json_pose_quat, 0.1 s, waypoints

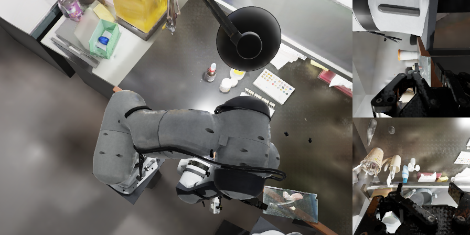R 349 -358 578, 48 -1 -88, 0 100 -1, 88. L 111 -195 191, 13 -99 1, 0 -1 -100, 37. Camera -41 91 1206, 24 17 -96, 57 -82 0
{"right": {"position": [0.349, -0.358, 0.578], "rotation": [0.247, -0.003, 0.969, -0.005], "gripper": 0.088}, "left": {"position": [0.111, -0.195, 0.191], "rotation": [0.047, -0.046, 0.703, -0.708], "gripper": 0.037}}

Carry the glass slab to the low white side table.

{"left": {"position": [0.124, -0.229, 0.185], "rotation": [0.051, -0.051, 0.705, -0.706]}}
